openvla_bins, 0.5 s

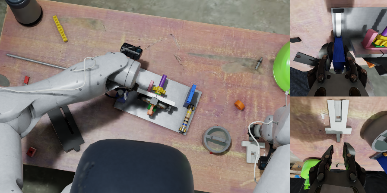R 386 127 1245, 0 16 99, -100 -7 1, 30. L -67 -37 1248, 1 16 99, 93 36 -6, 29. Camera 1303, 0 -15 -99

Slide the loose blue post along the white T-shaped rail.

128 128 128 128 128 128 60 130 123 129 128 128 128 0
